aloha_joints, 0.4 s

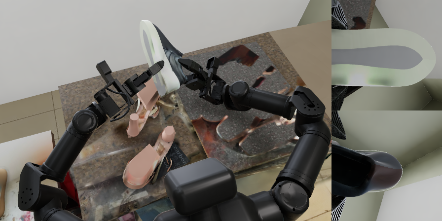R joints 90 -126 -76 -91 -160 11 56, 571 -81 291, 38 74 55, 47 36 -81, 94. L joints -70 42 -56 -99 136 20 9, 568 -66 290, 45 -89 2, -47 -22 85, 92. Camera -81 129 1017, 52 -16 -84, -30 -95 0
[-1.227, 0.734, -0.985, -1.736, 2.381, 0.353, 0.157, 0.97, 1.569, -2.199, -1.335, -1.593, -2.796, 0.200, 0.977, 1.00]

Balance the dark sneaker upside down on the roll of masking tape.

[-1.247, 0.742, -0.980, -1.724, 2.396, 0.379, 0.170, 0.53, 1.595, -2.077, -1.293, -1.597, -2.706, 0.298, 1.032, 1.00]
